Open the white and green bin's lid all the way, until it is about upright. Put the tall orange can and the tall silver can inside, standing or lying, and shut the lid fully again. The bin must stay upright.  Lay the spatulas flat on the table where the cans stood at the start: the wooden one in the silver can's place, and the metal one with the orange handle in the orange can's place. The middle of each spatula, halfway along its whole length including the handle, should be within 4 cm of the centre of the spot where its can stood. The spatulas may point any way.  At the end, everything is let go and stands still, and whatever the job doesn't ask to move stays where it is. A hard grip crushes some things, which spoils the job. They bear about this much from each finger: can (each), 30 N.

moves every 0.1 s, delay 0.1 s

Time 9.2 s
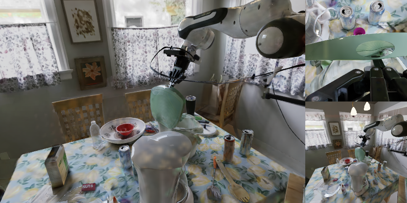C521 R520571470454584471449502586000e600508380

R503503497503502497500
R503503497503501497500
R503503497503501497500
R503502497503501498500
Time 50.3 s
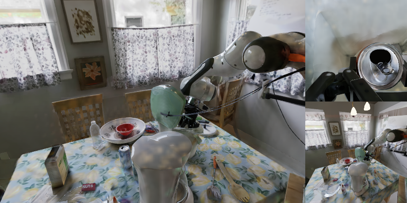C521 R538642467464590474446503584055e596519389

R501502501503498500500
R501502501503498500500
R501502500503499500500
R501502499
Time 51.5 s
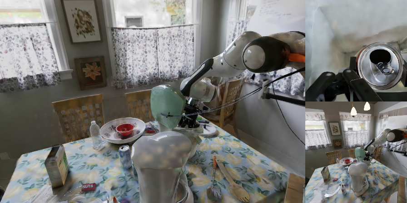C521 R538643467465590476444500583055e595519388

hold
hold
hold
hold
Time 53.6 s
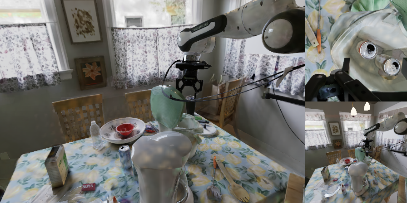C521 R542580467491597477403496523070e600503375

R472427503513460500500
R461436504513460500500
R453460505513460499500
R449480506513461498500
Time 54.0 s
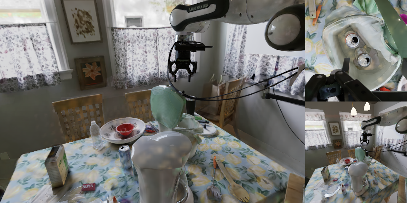C521 R531558465495599488402492482070e598503372

R453505509511465497500
R459522513510468496500
R472528517508478497500
R484527517506485497500
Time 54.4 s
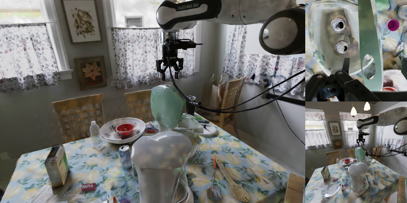C521 R517560463498600497413497450070e593505372

R494517516504492498500
R500509514503496498500
R502503511502498499500
R502501510
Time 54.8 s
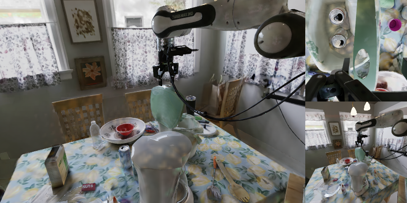C521 R515564464499600498417498445070e591507373

R502501510
R502501510
R501501509
R500502508
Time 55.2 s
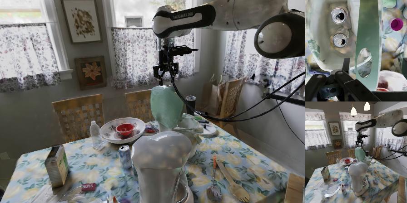C521 R516564466500600499417500444070e591507374

R499502506
R498501504
R498500502
hold
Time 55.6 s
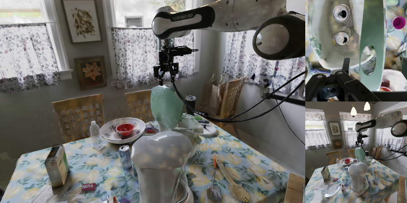C521 R516564467500600500417500444070e590508375

hold
R501499498
R502500497
R502500497
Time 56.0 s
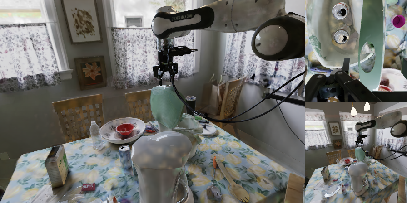C521 R516564468499600500417500444070e590508375

R502500497
R502500497
R502500497
R503508498500500499518
R504516498500500499518
R509531501500500500516
R513542506500500501506
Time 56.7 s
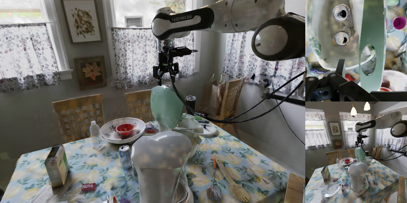C521 R516567467501600499417500444088e591508375

R526545515495500509500
R538542521491500516500
R545539525486501524500
R548537527484502528500
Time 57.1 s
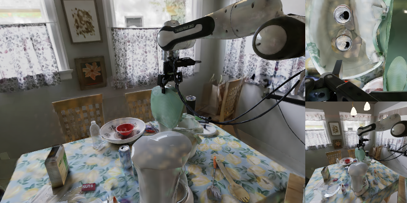C521 R524581473491599491418488444088e595509379

R544540525484502528500
R537545525485501528500
R527552523485501526500
R521556521485501526500
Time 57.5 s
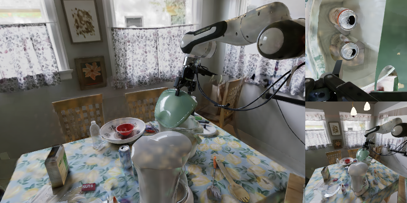C521 R540593481466591475425458449088e605513387

R513554517487501523500
R508550516489501520500
R503542513492501515500
R498536511494501511500
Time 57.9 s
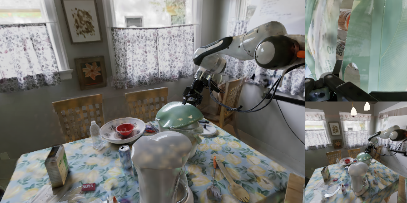C521 R547611484450579465434439456088e611523397

R498529511497501507500
R499523511498501505500
R506507515499501504500
R512493518499501503500
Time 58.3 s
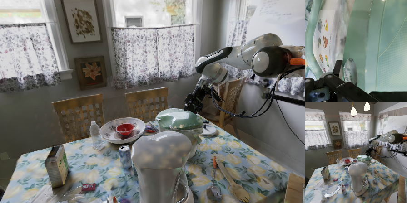C521 R548620486447576462437435458088e613530401

R514484518500501503500
R514481517
R509487512
R503494508
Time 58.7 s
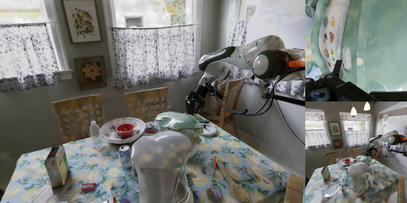C521 R553615490445575463438434458088e615533402

R499500505
R498503503
R498503503
R498502503
